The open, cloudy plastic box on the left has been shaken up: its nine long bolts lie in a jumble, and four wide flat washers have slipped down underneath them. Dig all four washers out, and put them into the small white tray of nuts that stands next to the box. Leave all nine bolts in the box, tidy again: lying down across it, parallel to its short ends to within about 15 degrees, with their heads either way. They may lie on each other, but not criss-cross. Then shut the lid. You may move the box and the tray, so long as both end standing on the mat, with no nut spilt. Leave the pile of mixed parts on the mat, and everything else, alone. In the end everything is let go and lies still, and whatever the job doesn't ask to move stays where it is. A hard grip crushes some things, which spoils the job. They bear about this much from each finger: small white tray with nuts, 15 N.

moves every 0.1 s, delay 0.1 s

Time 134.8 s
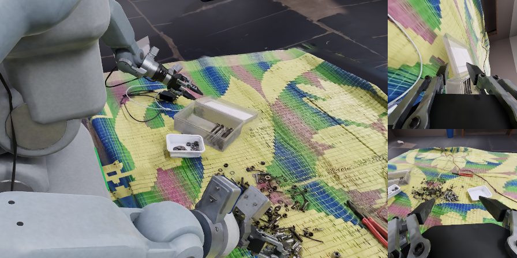C535 R535644374562559552563503422102e424550295 L506684564584554493548420464042e418561542

L505506502499498498500
L502504501e495509495
Le493504497
hold
hold
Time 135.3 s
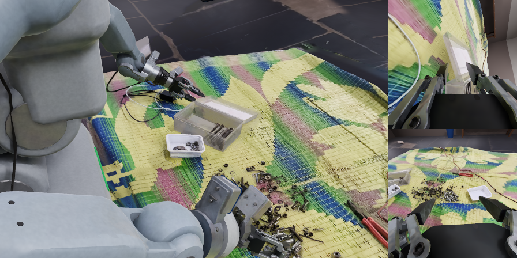C535 R535644374562559552563503422102e424550295 L508686564585552493547419466042e419566539

hold
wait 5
L507505501
L515510501
L519510499
L517508499
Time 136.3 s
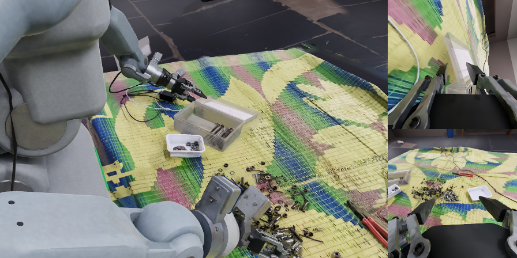C535 R535644374562559552563503422102e424550295 L511689564585552493547419466042e421568537

L511500503505503500500
L508493503508506499500e498498501
L508486504512508498508e494492507
L509481505514508497508
L508479500515511497505
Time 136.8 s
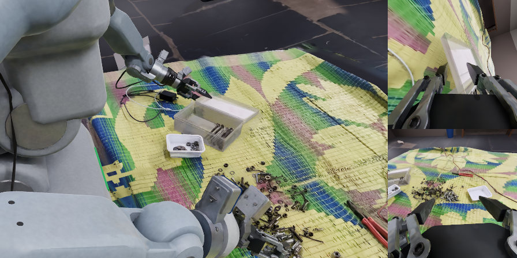C535 R535644374562559552563503422102e424550295 L515687566585552493543424450047e422569537

L507477497515512497500
L504478495516512497500
L503478493516511497500
L501478490515511497500
L500476488515512497500
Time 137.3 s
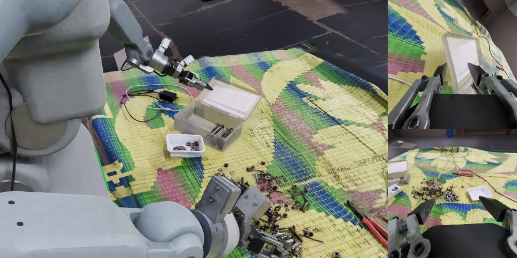C535 R535644374562559552563503422102e424550295 L516677566586551491527442423050e420559543

L498476486515512497495
L497475485515511497495
L495477481515511497494
L494478478515512497500e482480507
L491481475515512497500e480483505
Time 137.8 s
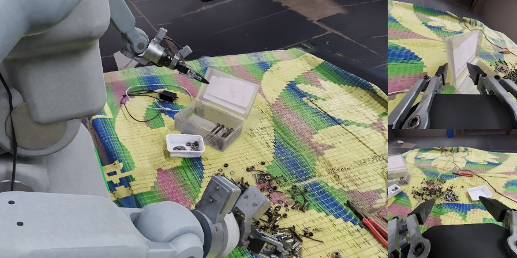C535 R535644374562559552563503422102e424550295 L513666561586550489507468406044e414547549

L491481475515511496500
L489486471515511496500
L487489470515511496500
L482494469514511497494
L478497471514511497494e482496499
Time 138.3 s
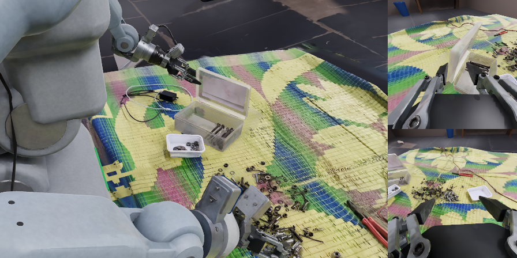C535 R535644374562559552563503422102e424550295 L506660550586549487486498401043e407540551

L475505473515510497495e483502497
L474510477515508497500
L480516476514509497504
L484520477514509498505
L488524479513508498512
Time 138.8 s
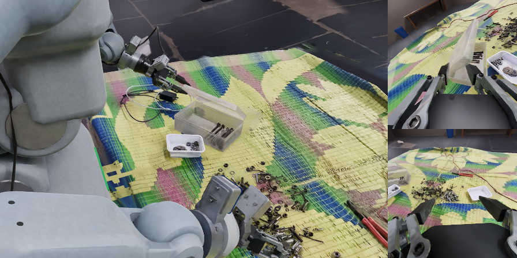C535 R535644374562559552563503422102e424550295 L495663541587548486471525408038e402541550

L490524483512507499509e499521493
L492522488511506499512e497519493
L496516493509504498508
L494509499504502499505
L490503504
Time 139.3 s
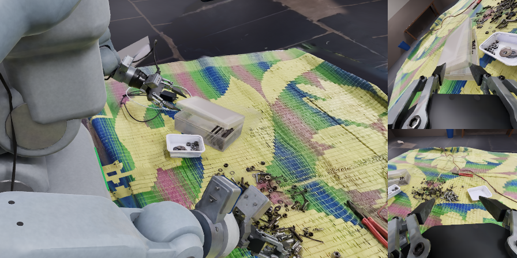C535 R535644374562559552563503422102e424550295 L491673534586548486461545420054e403549547

L487500509
L484500510
L480495508
L477489507e482487501
L480476503e476476503
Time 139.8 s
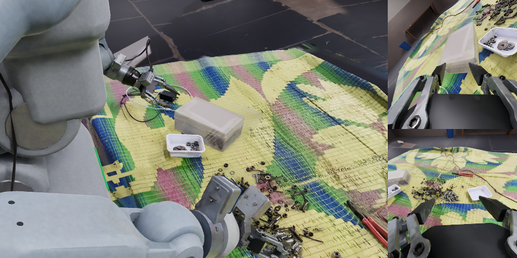C535 R535644374562559552563503422102e424550295 L483672539586548486461546420055e400547548

L487466498
L494463495
L497466492
L501479494
L502491495
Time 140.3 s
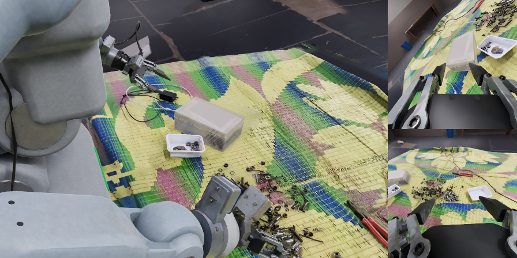C535 R535644374562559552563503422102e424550295 L477659540586549486461546420055e391534549

L502498495
L502499497
L502499498
L502499498
L501500498
hold
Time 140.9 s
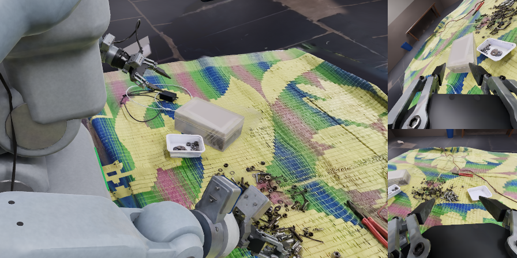C535 R535644374562559552563503422102e424550295 L477657539586548486461546420055e390532549

hold
hold
hold
hold
hold
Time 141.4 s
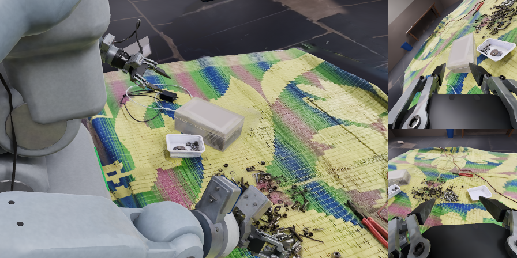C535 R535644374562559552563503422102e424550295 L477657539586548486461546420055e390533549

hold
hold
hold
hold
hold
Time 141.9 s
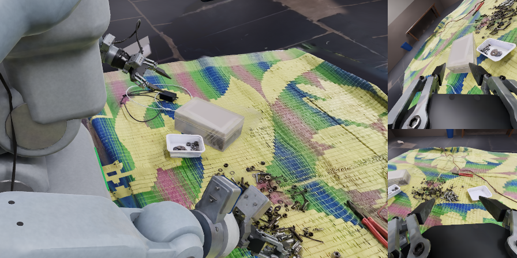C535 R535644374562559552563503422102e424550295 L477657539586548485461546420055e390533549

hold
hold
hold
hold
hold
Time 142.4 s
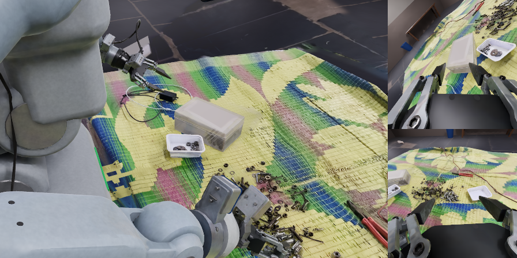C535 R535644374562559552563503422102e424550295 L477657539586548485461546420055e390533549

done
